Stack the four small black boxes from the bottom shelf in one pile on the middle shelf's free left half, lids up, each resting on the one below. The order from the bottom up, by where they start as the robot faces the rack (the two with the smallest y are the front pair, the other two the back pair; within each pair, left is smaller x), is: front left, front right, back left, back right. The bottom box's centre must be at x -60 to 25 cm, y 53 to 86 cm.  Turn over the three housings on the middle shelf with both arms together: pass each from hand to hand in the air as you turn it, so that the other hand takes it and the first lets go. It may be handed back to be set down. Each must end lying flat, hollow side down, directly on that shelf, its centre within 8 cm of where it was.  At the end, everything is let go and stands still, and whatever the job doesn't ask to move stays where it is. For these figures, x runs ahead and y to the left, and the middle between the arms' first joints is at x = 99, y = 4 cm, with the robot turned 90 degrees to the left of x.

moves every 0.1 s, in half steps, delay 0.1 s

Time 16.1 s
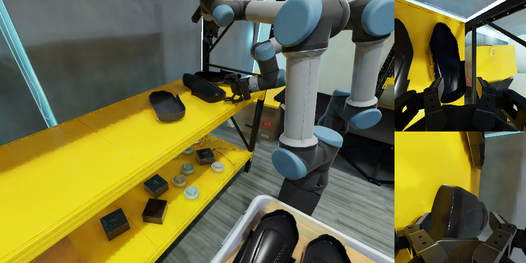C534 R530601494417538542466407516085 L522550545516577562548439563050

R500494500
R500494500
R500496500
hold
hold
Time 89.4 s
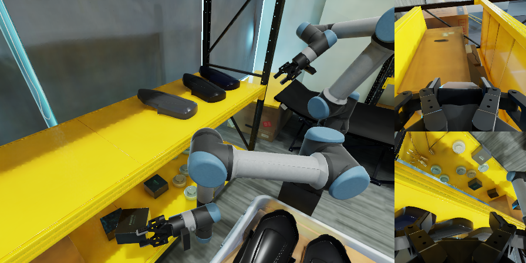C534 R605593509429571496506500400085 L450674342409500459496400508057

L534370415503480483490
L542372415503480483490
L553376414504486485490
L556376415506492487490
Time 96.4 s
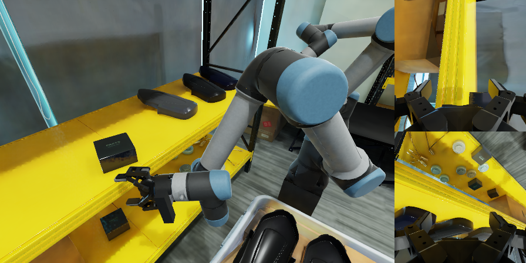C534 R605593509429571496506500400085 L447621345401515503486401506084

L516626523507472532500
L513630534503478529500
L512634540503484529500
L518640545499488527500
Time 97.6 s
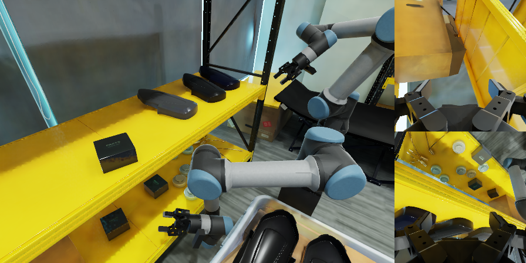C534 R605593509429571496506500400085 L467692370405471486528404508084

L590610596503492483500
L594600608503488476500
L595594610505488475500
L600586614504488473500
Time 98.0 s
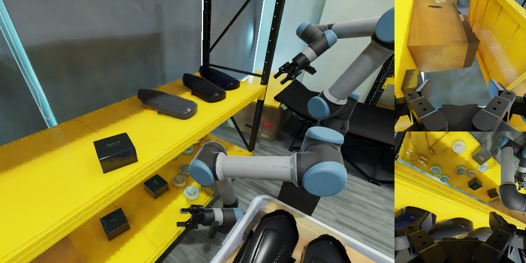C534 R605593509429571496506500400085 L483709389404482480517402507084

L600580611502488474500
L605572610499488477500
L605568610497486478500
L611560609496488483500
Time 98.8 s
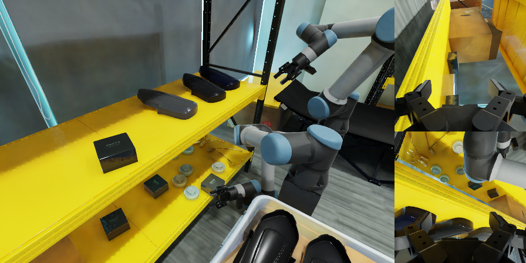C534 R605593509429571496506500400085 L518731427406502465495400508084

L614540609497488499500
L608538615501490502500
L602534617502490503500
L579528625507494507500
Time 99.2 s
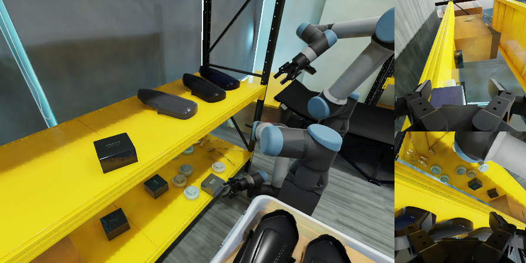C534 R605593509429571496506500400085 L541738452410502457495400507084

L558526627510496508500
L528518604510500508500
L512514579509500506500
L501506533503500505500
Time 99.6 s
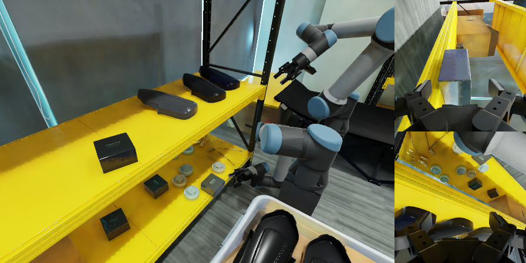C534 R605593509429571496506500400085 L548741472410501456499400501084

L499506510
L499504491
L500504493
L500504493
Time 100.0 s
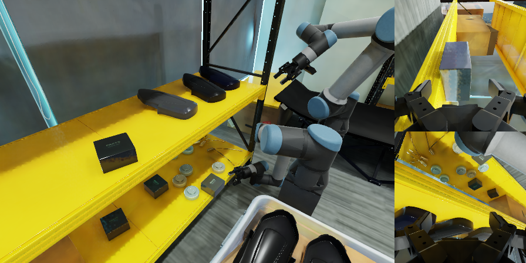C534 R605593509429571496506500400085 L548742474410500456500400500084

L500504493
L499502496
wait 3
L487500487
L474502476
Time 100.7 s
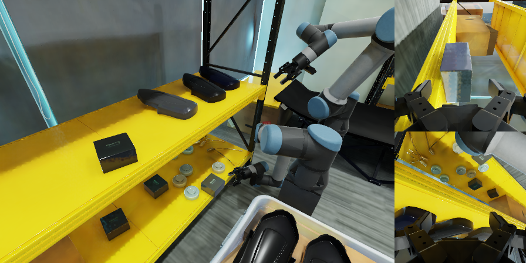C534 R605593509429571496506500400085 L548742473410500456500400500084

L463502467
L461502466
L463502469
L467502472
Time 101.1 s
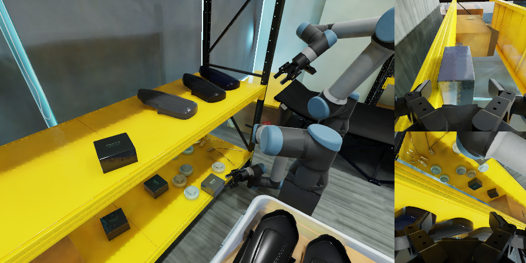C534 R605593509429571496506500400085 L541742468410500456500400501084

L481502482502500499460
L488500489500500500460
L496500498500500500460
L497498499500500500460
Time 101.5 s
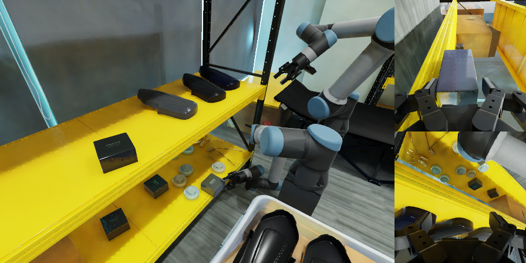C534 R605593509429571496506500400085 L539743465410500456500400501057

L498500501502500499460
L498500501502500499460
L499498503500500500460
hold
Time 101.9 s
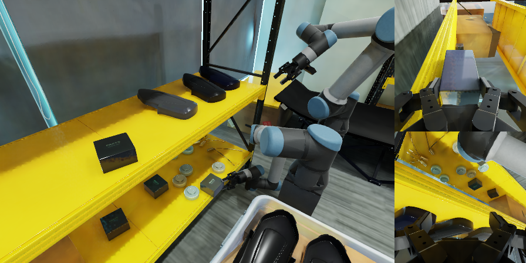C534 R605593509429571496506500400085 L538743465410500456500400501057

hold
hold
hold
L496468498
L493436493
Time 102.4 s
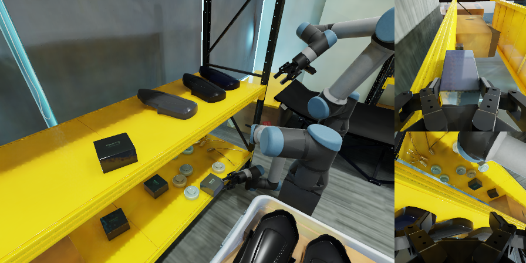C534 R605593509429571496506500400085 L538742465410500456500400501057

L467408457502506506490
L443406422502512513490
L416424392503516512490
L407444386503516505490
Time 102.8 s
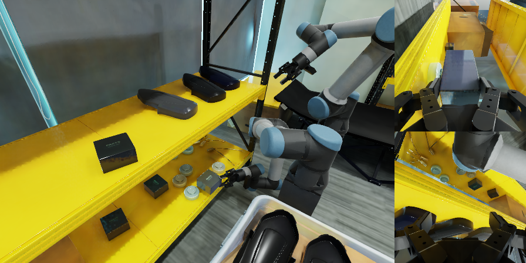C534 R605593509429571496506500400085 L530725454408495461506400500057

L398466380505516497490
L397476379506514494490
L396484377506514494490
L397486379504512495490
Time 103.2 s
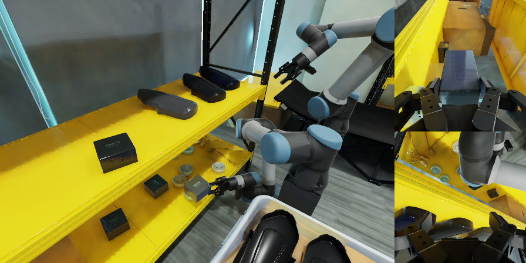C534 R605593509429571496506500400085 L513721435405498469503400496057

L400484375502512499490
L403480372499512503490
L406476370500512507490
L406472370498512511490
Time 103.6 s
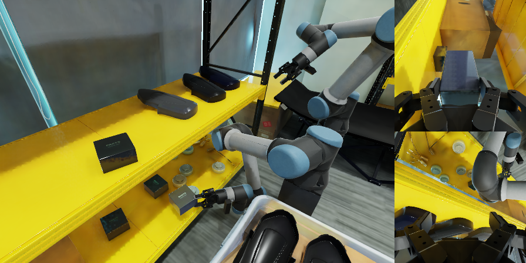C534 R605593509429571496506500400085 L493717409402498478503400495057

L409464371496512515490
L410458372492512517490
L414448375491510516490
L412440376490508514490
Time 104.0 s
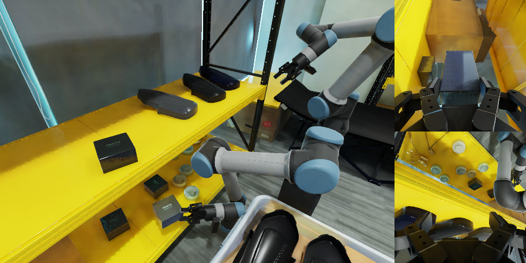C534 R605593509429571496506500400085 L479711389402490485511401498057

L418422384491502508490
L421408392494498506490
L434386405497488502490
L445374410498482501490
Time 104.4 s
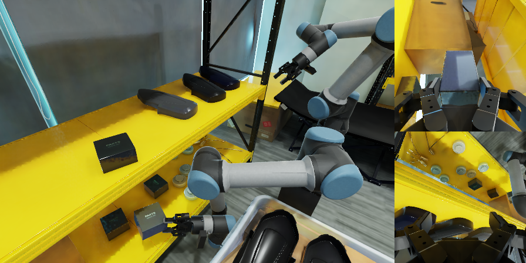C534 R605593509429571496506500400085 L464697368402484486516401503057

L469364415499472498490
L486362413502468499490
L508362411502466499490
L518364408502468499490
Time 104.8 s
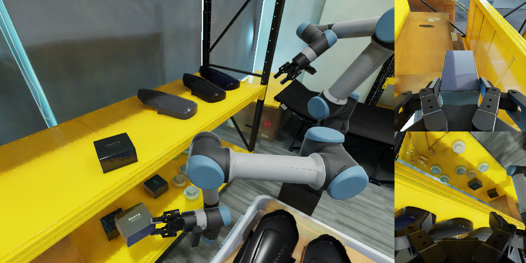C534 R605593509429571496506500400085 L459670351407485468515401505057

L531366410502470499490
L533364413502472499490
L532360421503478501490
L527354429502484503490
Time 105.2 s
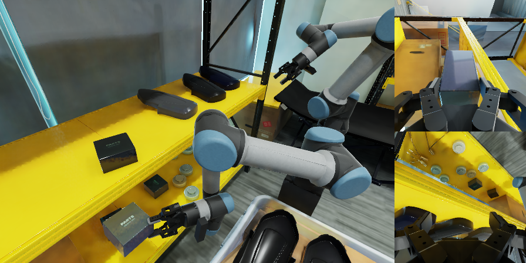C534 R605593509429571496506500400085 L465646335413486452513401507057

L515346447503502505490
L505342461503516505490
L486340490504536502490
L474342508504548502490
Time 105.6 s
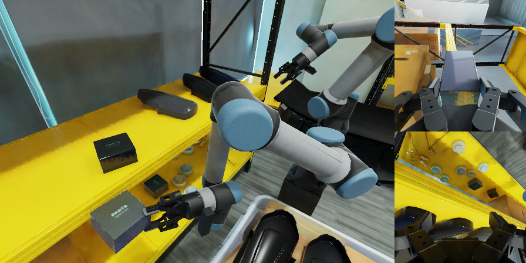C534 R605593509429571496506500400085 L466618328410485458515401504057

L453352541503566501490
L442362560503576501490
L434386585502584496490
L437402593500586493490
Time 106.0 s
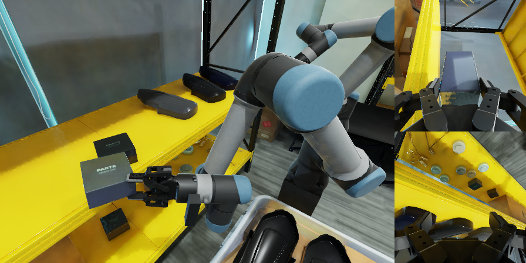C534 R605593509429571496506500400085 L457596336401485495515401496057

L443440595493582486490
L450466591486576483490
L466494571486558486490
L477502552488542489490
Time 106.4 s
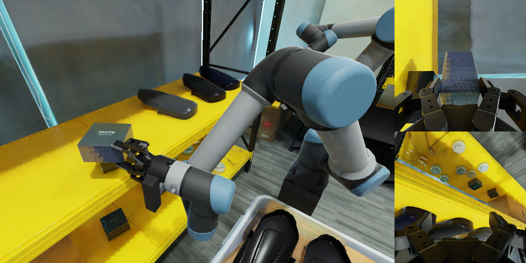C534 R605593509429571496506500400085 L447585354413497549502400497057

L489508524494520494490
L493506507496508498490
L497502499
L496504498
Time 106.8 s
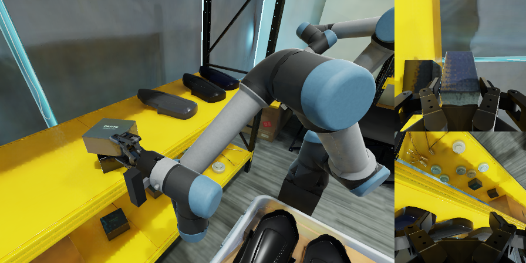C534 R605593509429571496506500400085 L446586357417500556500400500057

L497504499
L497504499
L500504500
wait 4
L489510512
L481518525
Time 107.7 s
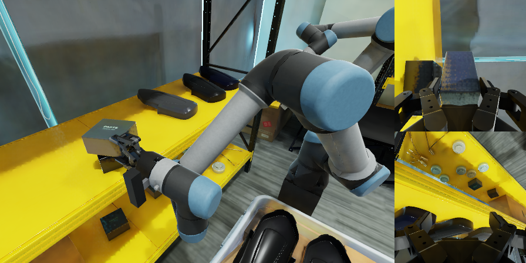C534 R605593509429571496506500400085 L445587357417500556500400500057

L473522535
L474522537
L480518528
L488516518
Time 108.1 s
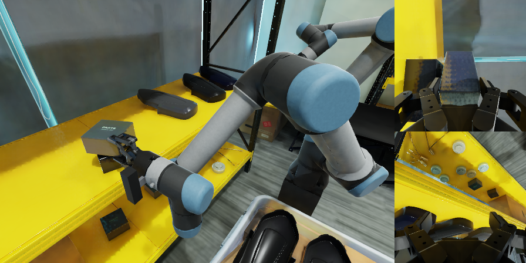C534 R605593509429571496506500400085 L441591363417500556500400500057

L496508508500500500527
L497504507500500500527
L498502504500500500527
L498500504500500500520
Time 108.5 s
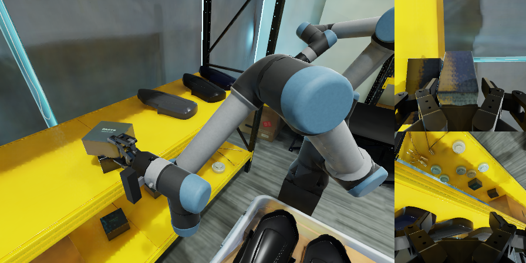C534 R605593509429571496506500400085 L440592364417500556500400500078

L521498481500500500507
L543496459
L557494445
L552492448
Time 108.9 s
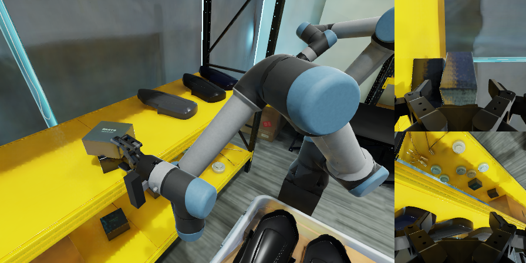C534 R605593509429571496506500400085 L446592358417501556499400500084

L532492469
L514492486
L502492499
L503492501
